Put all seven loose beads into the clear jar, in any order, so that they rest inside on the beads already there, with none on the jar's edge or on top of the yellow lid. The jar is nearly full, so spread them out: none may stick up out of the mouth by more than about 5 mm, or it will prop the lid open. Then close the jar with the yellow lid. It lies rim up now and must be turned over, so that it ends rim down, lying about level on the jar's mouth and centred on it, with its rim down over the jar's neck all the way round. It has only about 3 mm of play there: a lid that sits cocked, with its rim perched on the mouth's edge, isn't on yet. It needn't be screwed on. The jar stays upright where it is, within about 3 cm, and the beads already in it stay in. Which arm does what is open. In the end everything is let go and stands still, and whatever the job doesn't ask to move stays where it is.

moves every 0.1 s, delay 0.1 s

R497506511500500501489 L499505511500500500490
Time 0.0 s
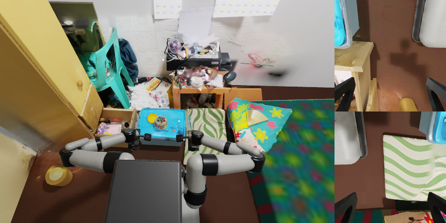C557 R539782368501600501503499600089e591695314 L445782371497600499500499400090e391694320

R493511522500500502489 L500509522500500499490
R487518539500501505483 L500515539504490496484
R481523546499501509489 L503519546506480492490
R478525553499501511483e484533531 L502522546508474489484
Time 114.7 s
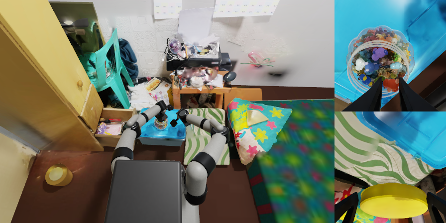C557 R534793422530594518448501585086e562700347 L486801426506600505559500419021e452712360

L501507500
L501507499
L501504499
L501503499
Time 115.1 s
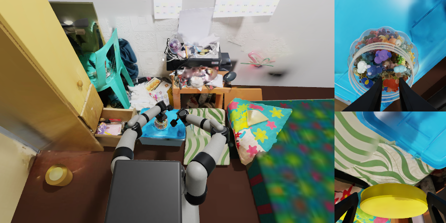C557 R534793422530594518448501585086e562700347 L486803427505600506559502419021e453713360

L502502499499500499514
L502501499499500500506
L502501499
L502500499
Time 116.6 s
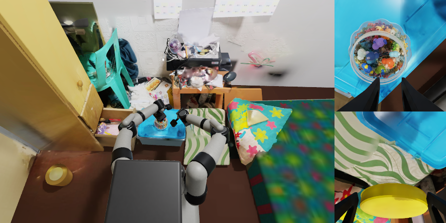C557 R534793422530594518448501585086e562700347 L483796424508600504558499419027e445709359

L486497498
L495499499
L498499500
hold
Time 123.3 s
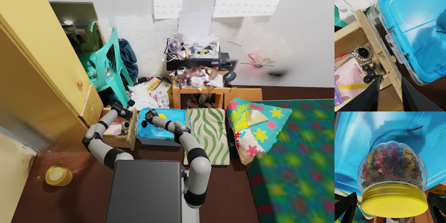C557 R480803426532593518447501585089e518717355 L427793431519593532584502446027e405709342

R485468491
R492472495
R499481497
R504492498
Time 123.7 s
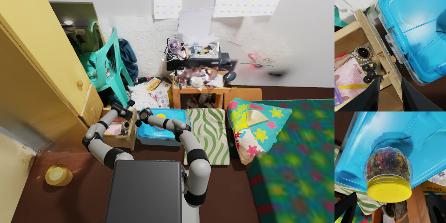C557 R472792423530593520445500584089e518712356 L427793431519593532584502446027e405709342

R505498498
R502500498
R502501498
R502501498
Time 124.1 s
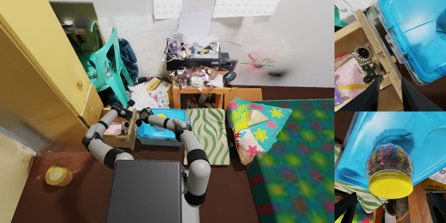C557 R473791423531593519446500584089e518711356 L427793431519593532584502446027e405709342

R502501498
R502500498
R502501498
R502501499
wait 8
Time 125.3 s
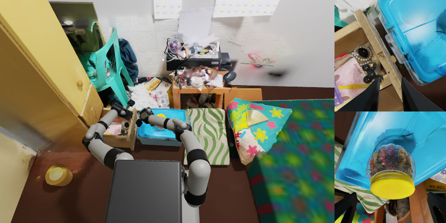C557 R473792423531593519447501585089e519711356 L427793431519593532584502446027e405709342

hold
hold
hold
hold
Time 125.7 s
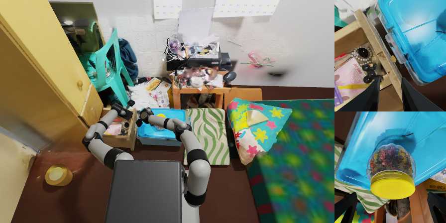C557 R473792423531593519447501585089e519711356 L427793431519593532584502446027e405709342

hold
hold
hold
hold
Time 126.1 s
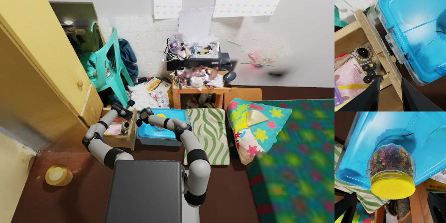C557 R473792423532593518447501585089e519711356 L427793431519593532584502446027e405709342

hold
hold
hold
hold
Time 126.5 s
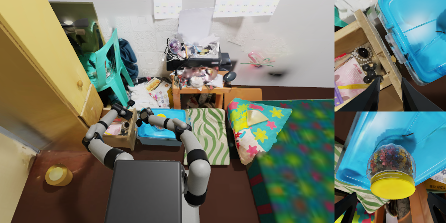C557 R473792423532593518447501585089e519711356 L427793431519593532584502446027e405709342

done
